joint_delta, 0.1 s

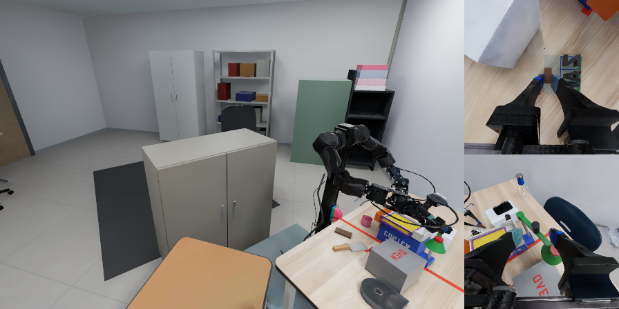R joints 64 30 -61 49 58 40 -21, 478 -65 266, 50 72 -48, 82 -57 0, 47. L joints -32 -52 71 44 -27 -39 -15, 281 261 30, 33 -48 -81, -82 -57 0, 12. Camera 590 -1112 843, -76 52 -39, 56 83 0

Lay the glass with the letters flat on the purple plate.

R500500500500500500500501 L501493498511495500507488
